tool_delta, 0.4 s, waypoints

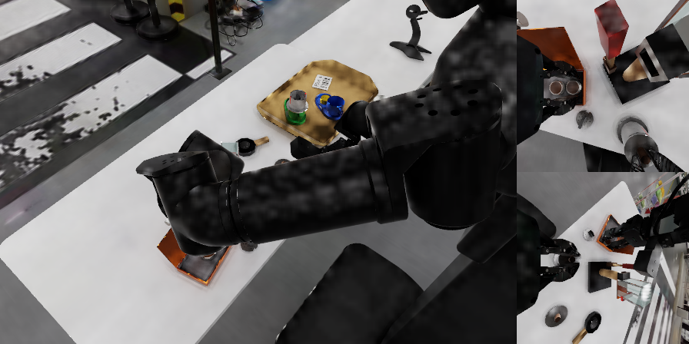R 58 837 565, -66 75 0, 0 0 100, 15. L -113 897 483, 0 100 1, 89 0 -45, 39. Camera 918, 0 79 62, 100 0 0

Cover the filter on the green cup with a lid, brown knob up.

R511518479499501502485 L497502502500500500461
